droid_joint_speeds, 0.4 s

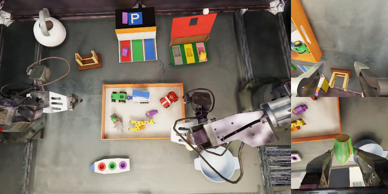R joints 18 0 23 1 66 111, -107 -152 122, -1 -1 -100, -7 -100 1, 45. L joints -12 -30 64 36 49 -118, 40 255 82, 34 -31 -88, 15 95 -28, 62. Camera -108 -17 725, 22 1 -98, -4 -100 -2

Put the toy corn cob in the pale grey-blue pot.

[0.31, -0.16, 0.16, 0.00, 0.00, 0.27, 0.48, 0.00, 0.00, 0.00, 0.00, 0.00, 0.00, 0.01]
